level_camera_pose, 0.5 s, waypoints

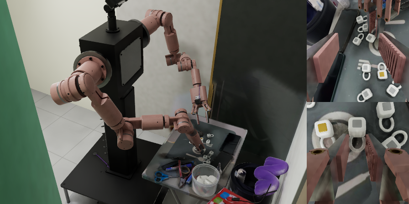R 247 1097 1153, 37 90 23, 53 -1 -85, 18. L 263 979 1244, 11 64 -76, -88 41 22, 45. Base. Camera 1124, 0 57 82, 100 0 0
R562774538537590523553499415018 L566745561511564424412541522045 B500500500

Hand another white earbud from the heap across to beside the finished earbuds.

R562775538537590523553499415033 L566743562511565425412541522046
